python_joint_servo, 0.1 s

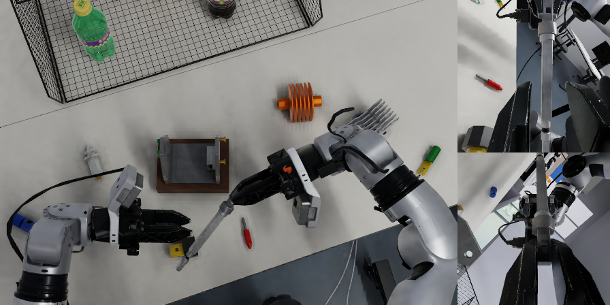R joints -68 -51 49 20 -104 -50 -71, 266 -22 158, -23 95 -20, -69 -2 72, 10. L joints -41 52 -15 7 -54 62 -79, 242 62 135, -16 -97 -17, -68 -2 73, 27. Camera 87 22 917, 31 -5 -95, -17 -99 0
right.servo_j([-1.193, -0.882, 0.858, 0.350, -1.811, -0.877, -1.234])
right.gripper.move(0.010)
left.servo_j([-0.722, 0.903, -0.259, 0.120, -0.940, 1.080, -1.373])
left.gripper.move(0.027)

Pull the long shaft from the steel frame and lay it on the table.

right.servo_j([-1.195, -0.877, 0.863, 0.343, -1.803, -0.864, -1.219])
right.gripper.move(0.000)
left.servo_j([-0.726, 0.906, -0.251, 0.124, -0.946, 1.079, -1.370])
left.gripper.move(0.026)
